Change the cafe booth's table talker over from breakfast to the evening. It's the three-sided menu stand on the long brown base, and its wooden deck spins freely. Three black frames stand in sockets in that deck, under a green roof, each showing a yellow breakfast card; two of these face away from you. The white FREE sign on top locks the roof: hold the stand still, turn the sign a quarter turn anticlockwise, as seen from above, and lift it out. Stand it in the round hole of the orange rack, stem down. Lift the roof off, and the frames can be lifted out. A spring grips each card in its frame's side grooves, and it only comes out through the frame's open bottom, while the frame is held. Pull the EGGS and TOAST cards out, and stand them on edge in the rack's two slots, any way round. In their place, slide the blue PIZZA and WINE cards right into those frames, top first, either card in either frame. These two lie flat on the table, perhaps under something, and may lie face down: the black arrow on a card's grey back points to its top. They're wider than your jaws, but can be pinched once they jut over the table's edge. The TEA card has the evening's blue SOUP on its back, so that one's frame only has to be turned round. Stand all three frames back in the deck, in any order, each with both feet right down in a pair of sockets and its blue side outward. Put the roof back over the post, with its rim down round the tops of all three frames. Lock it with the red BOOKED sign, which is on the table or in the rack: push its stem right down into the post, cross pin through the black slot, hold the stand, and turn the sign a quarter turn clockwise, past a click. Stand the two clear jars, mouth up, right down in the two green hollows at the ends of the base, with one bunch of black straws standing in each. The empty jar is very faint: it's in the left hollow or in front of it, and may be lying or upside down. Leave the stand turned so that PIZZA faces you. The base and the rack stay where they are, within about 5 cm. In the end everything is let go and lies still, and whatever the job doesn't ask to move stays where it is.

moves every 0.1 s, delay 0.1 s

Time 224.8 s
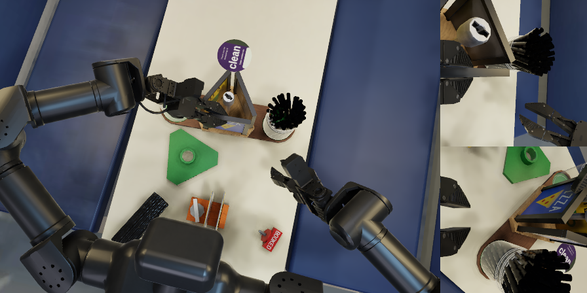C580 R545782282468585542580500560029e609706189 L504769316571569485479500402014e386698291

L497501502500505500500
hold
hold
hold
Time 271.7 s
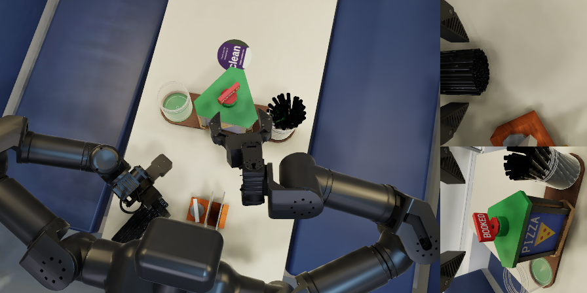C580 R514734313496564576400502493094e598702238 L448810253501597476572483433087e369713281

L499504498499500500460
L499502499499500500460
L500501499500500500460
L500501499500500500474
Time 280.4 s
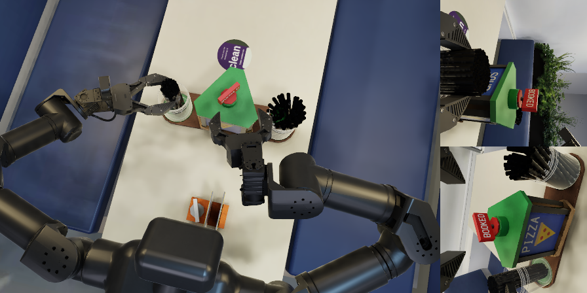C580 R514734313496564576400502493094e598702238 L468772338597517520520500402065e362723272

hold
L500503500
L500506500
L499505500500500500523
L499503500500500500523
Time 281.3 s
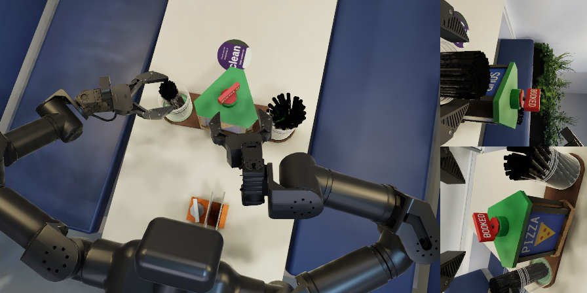C580 R514734313496564576400502493094e598702238 L468773339597516520520501402087e362723273

hold
hold
L487496497
L475491494
L467487494
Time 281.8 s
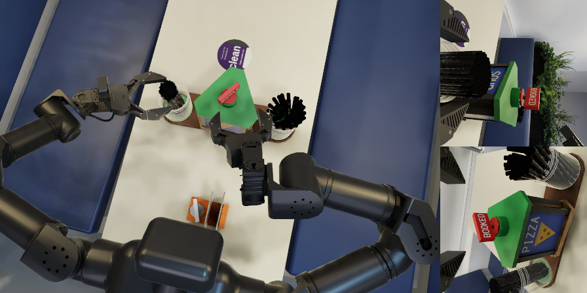C580 R514734313496564576400502493094e598702238 L465772338597517519519500402087e361723270

L468486492
L467481492
L467477491
L467473491
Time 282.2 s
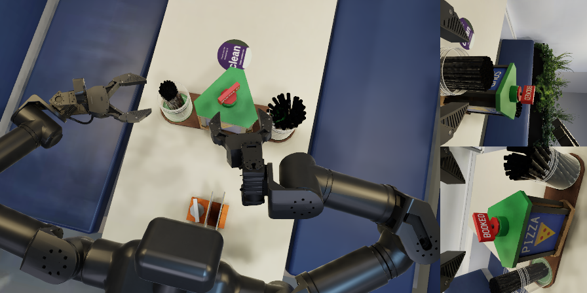C580 R514734313496564576400502493094e598702238 L451767334597517519519499402087e354721260

L468474491
L481483495
L495492499
L502497499
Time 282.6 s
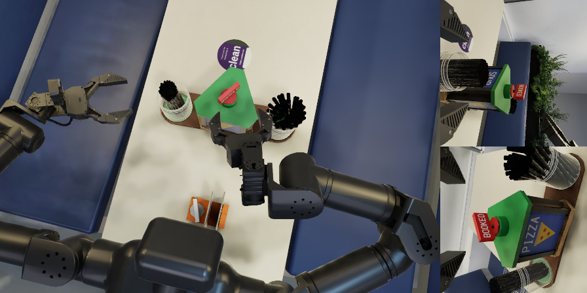C580 R514734313496564576400502493094e598702238 L441759332597517520520500402087e349721250

L501498499
hold
hold
hold
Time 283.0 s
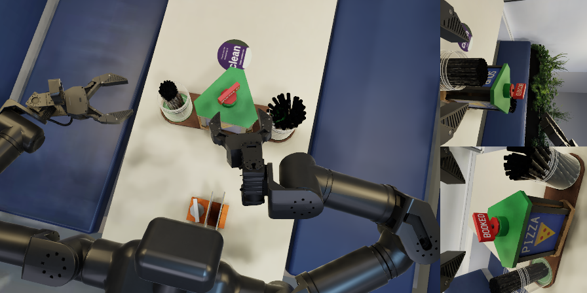C580 R514734313496564576400502493094e598702238 L441759332597517519520500402087e349721250

hold
hold
hold
hold
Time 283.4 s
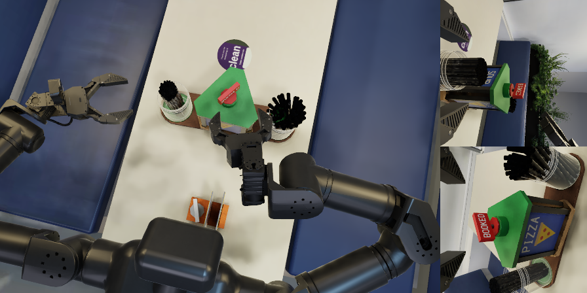C580 R514734313496564576400502493094e598702238 L441759332597517519520500402087e349721250

hold
hold
hold
hold
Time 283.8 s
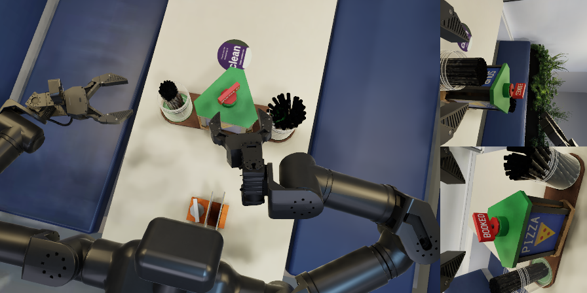C580 R514734313496564576400502493094e598702238 L441759332597517519520500402087e349721250

done
